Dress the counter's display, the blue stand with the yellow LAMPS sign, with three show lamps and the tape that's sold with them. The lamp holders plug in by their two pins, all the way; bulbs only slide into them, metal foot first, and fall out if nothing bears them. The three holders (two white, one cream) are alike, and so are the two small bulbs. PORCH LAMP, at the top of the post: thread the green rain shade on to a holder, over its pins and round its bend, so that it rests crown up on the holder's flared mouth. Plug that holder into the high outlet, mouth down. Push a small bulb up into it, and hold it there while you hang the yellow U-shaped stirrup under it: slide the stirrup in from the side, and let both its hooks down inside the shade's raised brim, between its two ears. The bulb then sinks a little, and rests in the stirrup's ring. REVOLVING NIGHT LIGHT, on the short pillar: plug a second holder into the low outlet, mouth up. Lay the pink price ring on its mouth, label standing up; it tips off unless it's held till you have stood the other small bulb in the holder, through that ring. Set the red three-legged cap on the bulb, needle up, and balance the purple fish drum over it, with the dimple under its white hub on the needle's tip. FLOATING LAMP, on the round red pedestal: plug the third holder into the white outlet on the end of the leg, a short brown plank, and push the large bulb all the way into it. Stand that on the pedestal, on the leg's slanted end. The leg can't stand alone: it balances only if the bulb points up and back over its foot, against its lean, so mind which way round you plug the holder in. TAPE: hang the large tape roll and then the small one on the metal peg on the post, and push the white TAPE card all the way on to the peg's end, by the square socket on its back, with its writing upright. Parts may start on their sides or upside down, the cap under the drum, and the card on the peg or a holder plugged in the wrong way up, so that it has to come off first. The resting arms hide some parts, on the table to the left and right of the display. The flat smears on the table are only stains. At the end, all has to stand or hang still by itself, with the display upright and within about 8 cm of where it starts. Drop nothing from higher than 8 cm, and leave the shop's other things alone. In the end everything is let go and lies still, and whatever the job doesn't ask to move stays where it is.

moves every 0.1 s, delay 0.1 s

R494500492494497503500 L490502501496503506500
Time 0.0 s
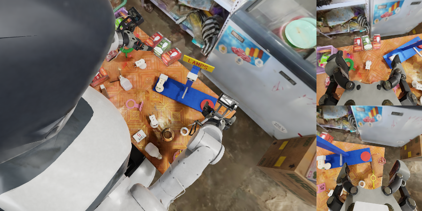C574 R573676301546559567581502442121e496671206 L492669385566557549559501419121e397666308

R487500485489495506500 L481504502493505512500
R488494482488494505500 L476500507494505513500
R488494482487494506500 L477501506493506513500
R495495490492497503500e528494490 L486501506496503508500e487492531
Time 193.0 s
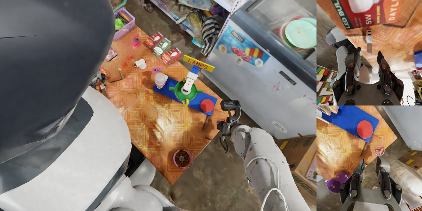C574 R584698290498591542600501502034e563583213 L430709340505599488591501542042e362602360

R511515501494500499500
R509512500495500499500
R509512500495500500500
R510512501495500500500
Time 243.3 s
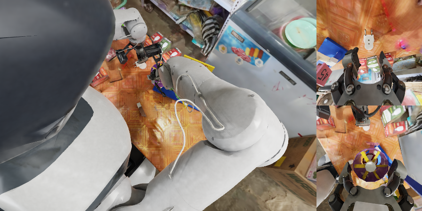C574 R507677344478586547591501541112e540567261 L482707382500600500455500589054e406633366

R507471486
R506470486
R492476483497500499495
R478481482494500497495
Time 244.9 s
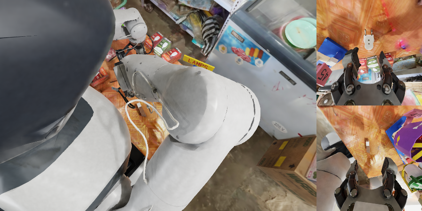C574 R482679318495599511591500541069e522560270 L482707382500600500455500589054e406633366

R490532490491499496490e497532523
R491534492492500498490
R496536496492500498490
R500535496492500497490
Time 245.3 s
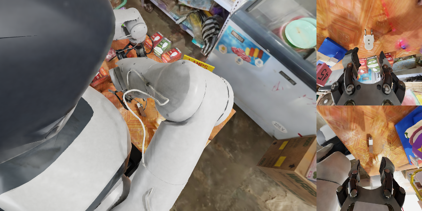C574 R480692315500600499591500541055e520571278 L482707382500600500455500589054e406633366

R498522498496500498490e507531509
R498518499497499499491e513531506
R496518499496501501494
R499518500496501500500
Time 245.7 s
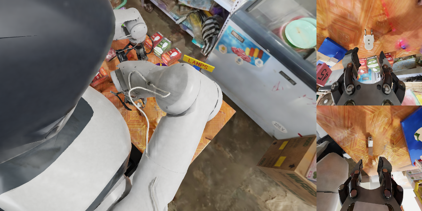C574 R481701315503600494591500541043e521582282 L482707382500600500455500589054e406633366

R499515499e505523503
R499512499498499499500e509523501
R497510498
R498508500498501501500
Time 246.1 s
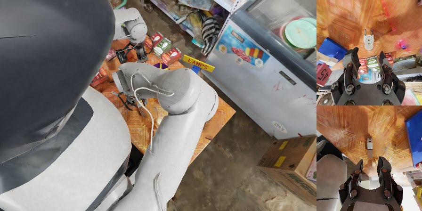C574 R481706314504599491591500542042e522589283 L482707382500600500455500589054e406633366

R500507500
R500507500498500499500e506518499
R499508499e507521499
R496506499
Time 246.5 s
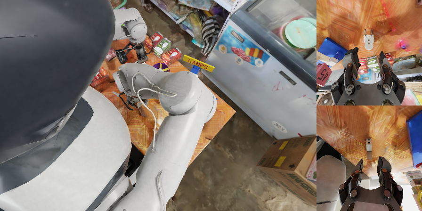C574 R482709315506599489591500542042e523593283 L482707382500600500455500589054e406633366

R498502500
hold
hold
hold
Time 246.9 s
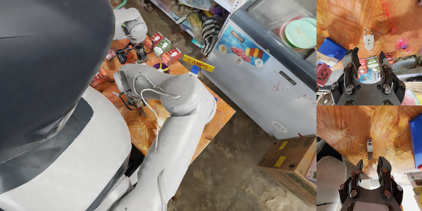C574 R481709315505599488591500541042e523597283 L482707382500600500455500589054e406633365

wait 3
R500511499500499500500 L501511500
R500520498500498500500 L501520499
R500519497 L499519498
R500516498e504521498 L499515499e502495503
R500514499500499500500e506523496 L500514500e503493505
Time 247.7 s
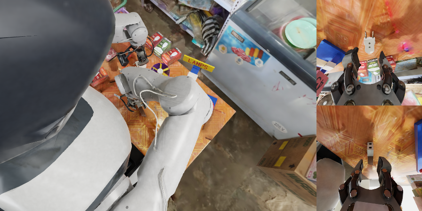C574 R482716315506599489590499544042e523601284 L483714381501600499455501589054e407634365

R499513496 L497512503
R499509498 L497508503
R501507499 L499506501
R501507499e504514496 L500507500
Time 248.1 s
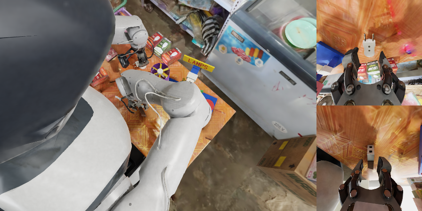C574 R481720314505599488590500544042e525607283 L482717382500600500455500589054e408633365

R501508499e505516495 L499508499
R499508498 L499509499e502497502
R500507499 L499509500e502496502
R500505499 L498505502
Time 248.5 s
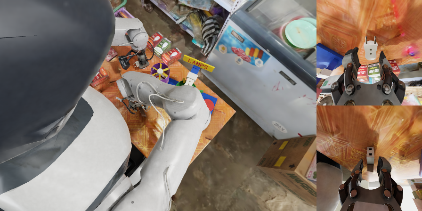C574 R482722313505599488590501544042e526611282 L482720382500600500455500589054e409633365

R500503499500500500460e502508497 L499502502500500500460
R500502500500500500460e503507497 L500500501500500500460
R500501499500500500472 L500500501500500500460
R500501499500500500481 L500501500500500500468
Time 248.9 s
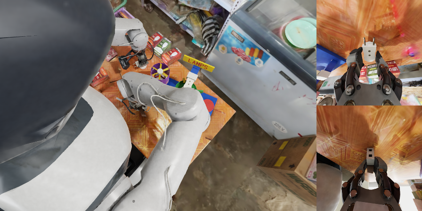C574 R482723313505599488590500544020e526613281 L482721382500600500455500589033e409633366

R500500499500500500481 L500501500500500500468
R500500500500500500481 L500500500500500500468
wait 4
L499486500
L500471500
R500486499 L501466496502502494490
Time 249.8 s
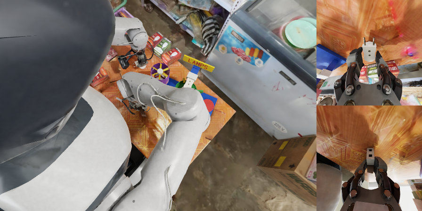C574 R482723313505599488590500544020e527611281 L481716382499600499455500589033e406631366

R500472499 L501469491503503489490
R502472501506501502490e522487489 L495475483504505486490
R504479501512503503490e529492483 L495476480505506483490
R504486497514504505490 L493477477504506483490
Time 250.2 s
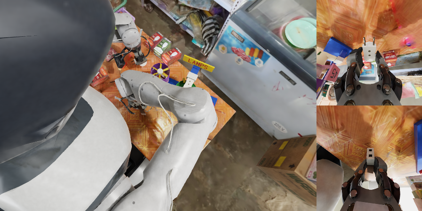C574 R482714313503600497591498542020e533608277 L482705376519598505461503592033e393626367

R505488497516504505490 L493477477504506483490
R506491496517504505490 L494477477504506482490
R506492495517504505490 L494477477504506482490e458483487
R506493494517504505490 L493477477504506483490e462480486
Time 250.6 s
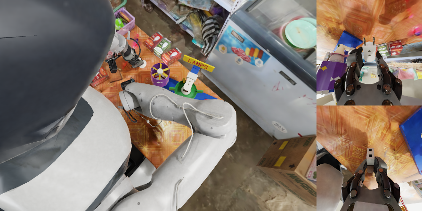C574 R484710314498597522593494536020e544608268 L481695368545589508470507595033e376619364

R505494493517504505490 L494477476504506483490
R505494492517505505490 L494478476504507483490
R505495492517505506490 L494478476504507483490
R505495492517504506490 L494478476503506483490
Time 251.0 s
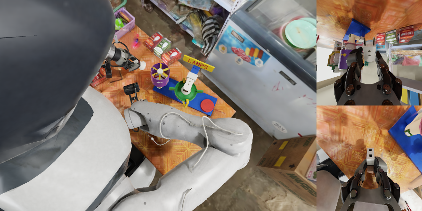C574 R486706313493587549595492529020e553613256 L480685360568573508481507598033e364609360

R506496491516505505490 L494479474503506484490
R505496492516505505490 L494479474503506484490
R504496492516505506490 L494479473503506483490
R506496492517505506490 L495480473503506483490
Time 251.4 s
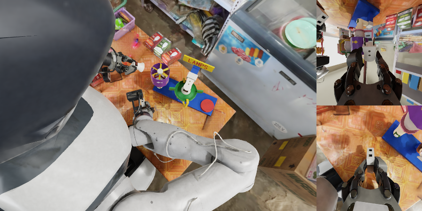C574 R488703313491570570598492521020e557621242 L479675350586551505491506599033e360599358

R506497491517505506490 L496480473502506484490
R506498491515505505490 L501483470502506484490
R507498493515505505490 L505487466503505484490
R505500495510503503490 L505494475501503490490
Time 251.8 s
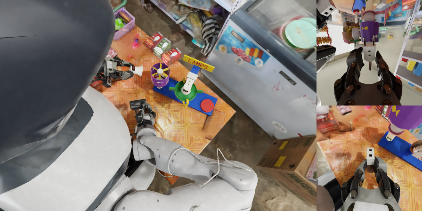C574 R489700311491549587599495513020e558629229 L480666338596528499500501600033e359600357

R505502495507503502490 L508501476500501493490
R504496498511503503490e493517472 L514501473502501491490
R505497496511504503490e491519469 L516502466501501490490
R507500495510505503490 L518506470502500492490
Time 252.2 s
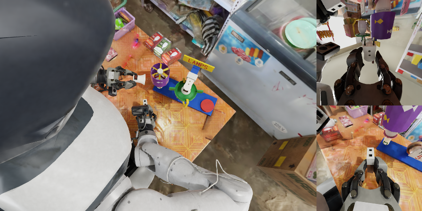C574 R491698310493534594600497508020e555636219 L486667326599515498502498600033e361616354

R505499496511503504490 L519510469501500494490
R504498497510503503490 L518511472501499495490e508545480
R504500497507503502490 L512508480e505531483
R502499498506502502490 L510506486500499498490
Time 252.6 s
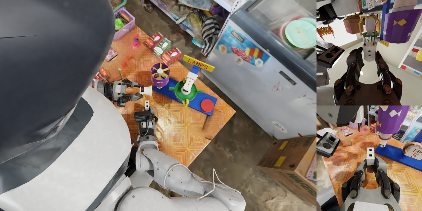C574 R492697309495522598600500505020e552640213 L492670317600510499502497600033e364630350

R503499499506501501490 L511505487501499497490
R503499499505501501490e493508488 L510506486
R503499499504502501490e493508487 L507506489500500498490
R503500498503502501490 L506504491
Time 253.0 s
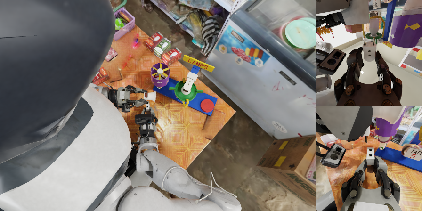C574 R493696309497514599600502503020e550643210 L496672311600506499501496600033e367638345

R501500499503501501490 L505503493501499499490
R502499500 L504502494
R501499500502501500490 L504502494501500499490
R501498500503501501490 L504502495
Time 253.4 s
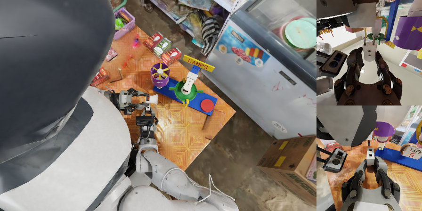C574 R493696308498510599600503502020e548645208 L497673309600505500500495600033e369641343

R501500500503501501490 L504502495
L503502496500499499490
Re497502494 L501501498
Re498502494
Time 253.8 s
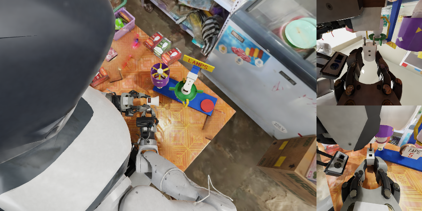C574 R493696308498508600600503502020e548646208 L498673308600504501499495600033e369643342

hold
hold
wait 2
L500503500501501500490
L500506499
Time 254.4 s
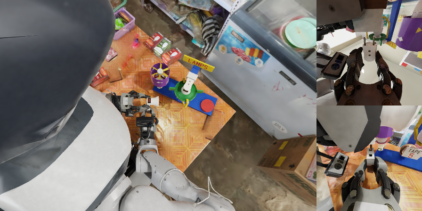C574 R494696308498508600600503501020e547646207 L498674308600504500500494600033e370643342

L500507499501502501490
L500506498
L500503500
hold
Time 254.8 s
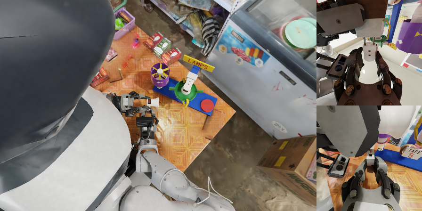C574 R494696308498508600600503501020e547646207 L498676307600505499501493600033e370643342

hold
hold
L501501499500500500505
L501503499
L501505499
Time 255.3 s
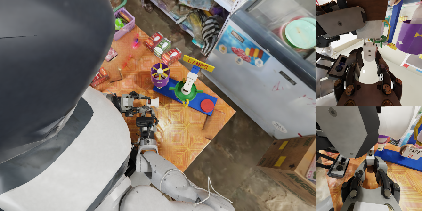C574 R494696308498508600600503501020e547646207 L498676307600505499501493600033e370643342

L500506500
L500507500
L500509501
R499498500 L499510501
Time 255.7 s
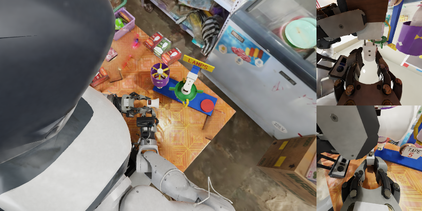C574 R494697308499509600600503501020e547646207 L498677307600503499501493600033e370644342

R498497500 L499511501
R498497500 L500500500500500500500
R498497500 L500500500
R499499500
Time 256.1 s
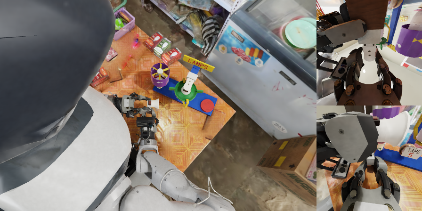C574 R494696308499508600600503501020e547646207 L498679307600503499501493600033e371645341

hold
hold
hold
L500502500
L500504500
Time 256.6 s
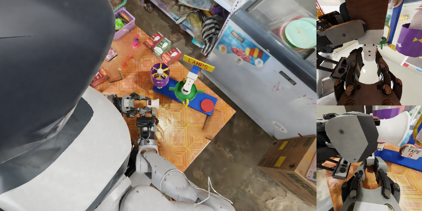C574 R494696308499508600600503501020e547646207 L498679307600502499502493600033e371645341

L500506500
L500507501500499500500
L499507501
L499507501499499500500
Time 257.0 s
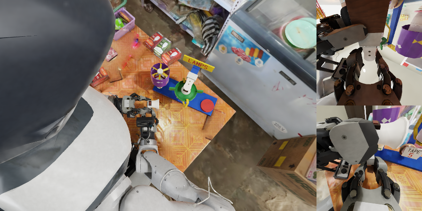C574 R494696308499508600600503501020e547646207 L499680307600501499501493600033e371646340

L499506502
L499506501
L499505501
L499504501
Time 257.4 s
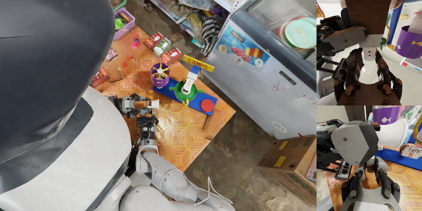C574 R494697308499508600600503501020e547646206 L498681307600501499501494600033e371646340

L499504501
L499504501
L499504501
L499504501
L499505502500500499500
L498506502499501498500
L498507502499501498500
L498507502499500498500
L498507502
